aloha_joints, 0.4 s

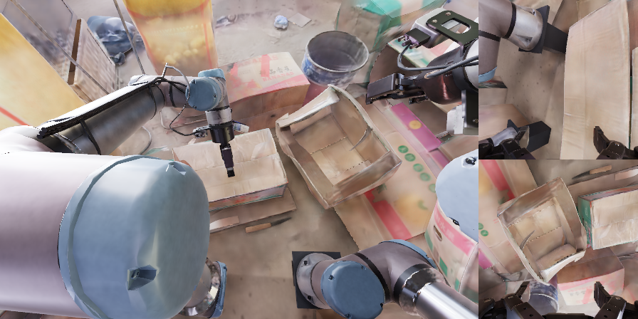R joints -72 -54 -111 -78 83 18, 374 -305 616, 48 2 -88, 0 100 2, 88. L joints -93 -103 -107 -101 79 78, 326 48 313, -66 -16 -73, 71 17 -68, 88. Camera 75 0 941, 43 2 -90, 2 -100 -2
[-1.625, -1.805, -1.872, -1.763, 1.382, 1.366, 1.00, -1.254, -0.937, -1.944, -1.354, 1.440, 0.308, 1.00]

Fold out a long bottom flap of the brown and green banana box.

[-1.593, -1.838, -1.868, -1.738, 1.402, 1.390, 1.00, -1.254, -0.937, -1.944, -1.354, 1.440, 0.308, 1.00]
